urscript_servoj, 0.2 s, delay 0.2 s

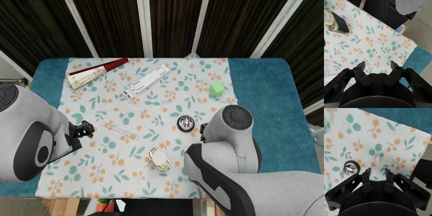R joints 14 -7 -8 -161 -3 155 35, 373 -206 103, 1 -1 -100, -94 -33 0, 45. L joints 10 -30 -8 -162 -6 132 110, 344 259 212, 0 0 -100, -52 86 0, 82. Camera 215 -34 818, 40 2 -92, 5 -100 0
servoj([0.2432, -0.1145, -0.1328, -2.8071, -0.0468, 2.6969, 0.6058]) # right
rq_move(119) # right
servoj([0.1675, -0.5297, -0.1479, -2.8194, -0.1026, 2.2957, 1.9210]) # left
rq_move(8) # left

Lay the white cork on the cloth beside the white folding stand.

servoj([0.2381, -0.0653, -0.1737, -2.7829, -0.0202, 2.7177, 0.4190]) # right
rq_move(118) # right
